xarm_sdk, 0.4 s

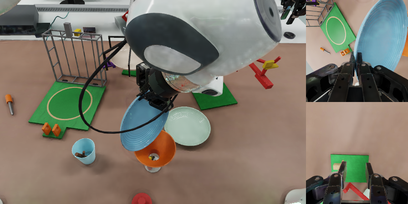R 568 -523 382, 0 0 -100, -97 -25 1, 30. L 214 15 343, 39 42 -82, -61 -55 -57, 3. Camera -134 6 728, 65 -4 -76, -2 -100 3
right.set_servo_cartesian([568.1, -522.6, 382.4, 179.7, -0.1, -75.3])
right.set_gripper_position(301)
left.set_servo_cartesian([213.6, 15.2, 342.9, -145.2, 2.3, -46.4])
left.set_gripper_position(28)

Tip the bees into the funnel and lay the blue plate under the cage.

right.set_servo_cartesian([568.1, -522.5, 382.3, 179.7, -0.1, -75.3])
right.set_gripper_position(298)
left.set_servo_cartesian([230.0, 30.4, 348.3, -151.6, 1.5, -46.5])
left.set_gripper_position(1)
